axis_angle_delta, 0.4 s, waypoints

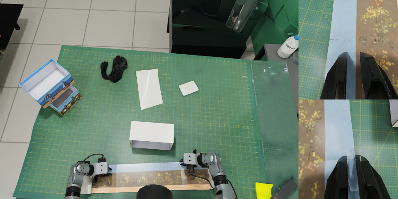R 276 -126 16, -2 70 -72, 100 3 1, 10. L 202 222 18, 9 -70 -71, -99 -14 1, 15. Camera 52 38 1151, 44 2 -90, 8 -100 2

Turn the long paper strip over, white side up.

right position: -0.6 0.1 0.2; rotation: 0.20 0.43 0.88 2.3; gripper: 0.0
left position: -0.1 0.2 0.1; rotation: 0.50 -0.22 -0.84 1.1; gripper: 4.1
